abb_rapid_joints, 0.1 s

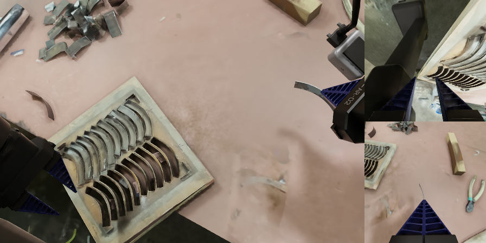R joints 85 -136 -100 -92 -136 55 -141, 459 -157 123, 23 67 -70, 95 -33 0, 2. L joints 81 104 88 -142 133 63 -31, 150 184 64, -20 -44 -88, 98 -12 -16, 45. Camera 203 -162 698, 22 31 -93, 41 -89 -20
T_ROB_R: MoveAbsJ [84.7,-135.9,-99.5,-92.4,-136.4,55.0,-141.3], vmax, fine, tool0;
T_ROB_R: g_MoveTo 1.8;
T_ROB_L: MoveAbsJ [81.3,103.7,87.5,-142.4,132.9,63.4,-30.9], vmax, fine, tool0;
T_ROB_L: g_MoveTo 44.9;

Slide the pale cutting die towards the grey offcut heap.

T_ROB_R: g_MoveTo 0.0;
T_ROB_L: MoveAbsJ [85.2,94.7,82.2,-139.8,138.9,63.2,-29.5], vmax, fine, tool0;
